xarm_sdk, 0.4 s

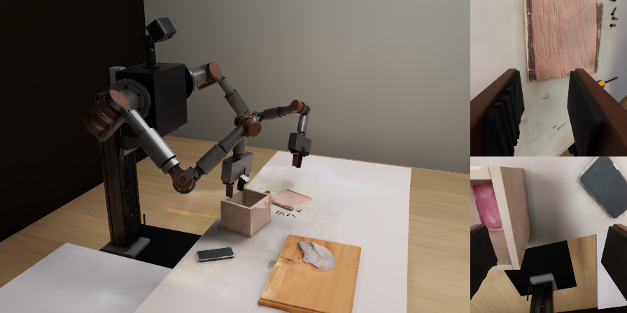R 408 -206 223, -10 1 -100, -26 -97 1, 68. L 532 359 144, 0 -50 -86, -36 -81 47, 26. Camera 940 -1679 936, -32 88 -34, 94 34 0
right.set_servo_cartesian([408.4, -205.8, 223.4, 179.4, 5.6, -14.9])
right.set_gripper_position(800)
left.set_servo_cartesian([531.9, 359.4, 144.2, 151.5, -10.3, -18.5])
left.set_gripper_position(310)

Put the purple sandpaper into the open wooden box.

finish()
